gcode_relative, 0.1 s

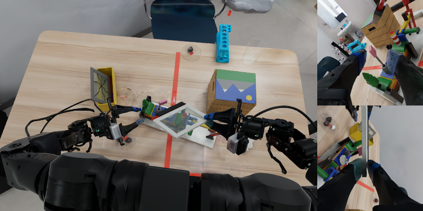R 229 -89 230, 16 96 -24, 56 11 82, 6. L 239 114 176, 42 -91 -2, -71 -31 -63, 29. Camera -6 22 863, 38 5 -92, 13 -99 0

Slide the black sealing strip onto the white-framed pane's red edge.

T1 G91 G1 X-1.7 Y0.7 Z-0.9 A-0.2 B0.1 C0.2 S0.0
T2 G91 G1 X-2.3 Y-4.1 Z2.8 A0.6 B-2.9 C-2.5 S29.5
